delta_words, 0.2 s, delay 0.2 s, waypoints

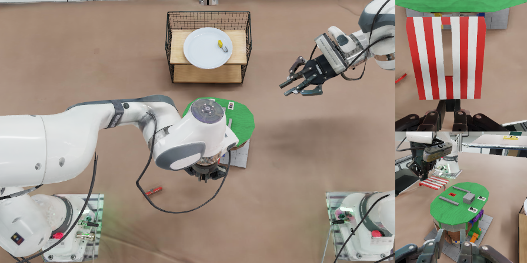R 254 785 408, -82 50 -28, -33 -1 94, 23. L -6 864 141, -4 97 -23, 98 -1 -19, 13. Camera 1065, -3 95 32, 100 3 0

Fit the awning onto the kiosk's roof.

R right 0 tipaway 0 open 1 L right 9 up 2 away 1 tipnear 1 cw 1 close 13
